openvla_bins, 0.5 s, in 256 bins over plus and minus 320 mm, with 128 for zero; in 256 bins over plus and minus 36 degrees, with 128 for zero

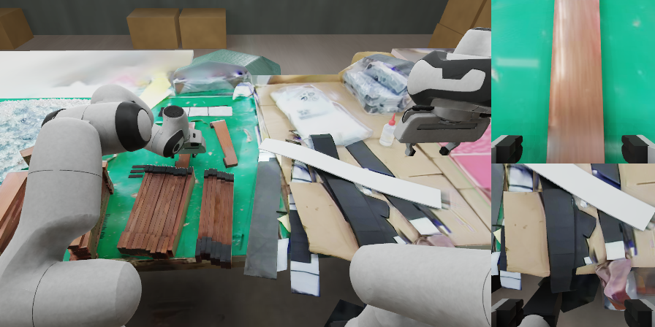R 458 -31 716, -3 78 63, 100 -2 7, 78. L -268 -34 1223, -7 52 85, 99 -4 10, 78. Camera 800, 1 -76 -65

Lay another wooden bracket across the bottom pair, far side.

128 128 128 128 128 128 254 148 116 94 90 94 90 254
